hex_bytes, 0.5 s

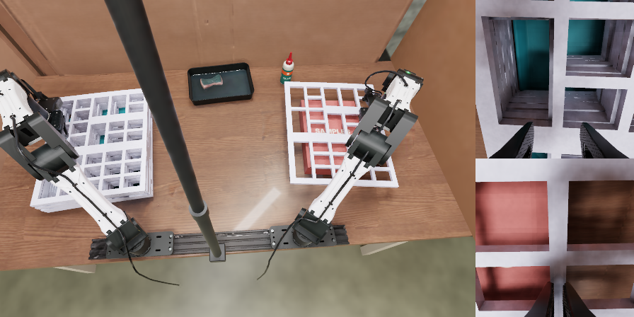R 447 784 530, 0 100 7, 100 0 -3, 9. L -592 735 478, -1 100 6, 99 0 15, 35. Camera 873, -1 88 47, 100 1 0

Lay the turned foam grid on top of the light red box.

7EF801898800800800FFF800800800800800800A18
